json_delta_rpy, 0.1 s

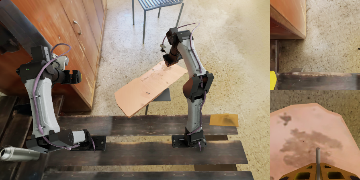R 432 -206 30, 11 2 -99, 42 -91 3, 3. L 269 346 148, 45 -1 -89, 2 -100 2, 94. Camera -123 12 749, 47 0 -88, -2 -100 -1

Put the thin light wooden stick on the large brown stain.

{"right": {"position": {"x": -0.5, "y": -0.3, "z": -2.3}, "rotation": {"roll": 0.0, "pitch": 0.3, "yaw": -0.1}, "grip": 0.00}}
